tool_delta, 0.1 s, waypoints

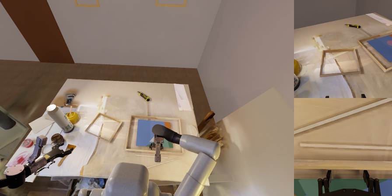R 96 1072 414, 0 100 0, -100 0 5, 69. L -480 828 323, 34 57 75, 91 1 -41, 71. Camera 1093, 2 75 66, 100 -2 0

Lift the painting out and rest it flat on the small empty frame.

R494498504500500500501 L500500500500500500501
